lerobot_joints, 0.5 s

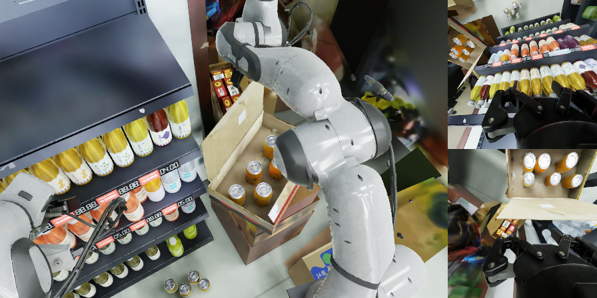R joints 12 37 -15 -80 16 119 -49, 738 -248 -279, 6 9 -99, -65 76 3, 88. L joints 3 -63 8 -161 3 127 7, 349 333 -76, 49 -1 -87, 1 100 0, 89. Camera -12 47 660, 47 -14 -87, -29 -96 0
{"right_j1.pos": 11.7, "right_j2.pos": 36.7, "right_j3.pos": -14.7, "right_j4.pos": -80.0, "right_j5.pos": 16.1, "right_j6.pos": 118.7, "right_j7.pos": -48.9, "right_grip.pos": 100, "left_j1.pos": 3.3, "left_j2.pos": -63.4, "left_j3.pos": 8.5, "left_j4.pos": -160.8, "left_j5.pos": 3.3, "left_j6.pos": 126.5, "left_j7.pos": 7.0, "left_grip.pos": 100}

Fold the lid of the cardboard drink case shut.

{"right_j1.pos": 10.8, "right_j2.pos": 30.7, "right_j3.pos": -15.2, "right_j4.pos": -95.3, "right_j5.pos": 15.5, "right_j6.pos": 127.4, "right_j7.pos": -53.5, "right_grip.pos": 100, "left_j1.pos": 3.3, "left_j2.pos": -63.4, "left_j3.pos": 8.5, "left_j4.pos": -160.8, "left_j5.pos": 3.3, "left_j6.pos": 126.5, "left_j7.pos": 7.0, "left_grip.pos": 100}
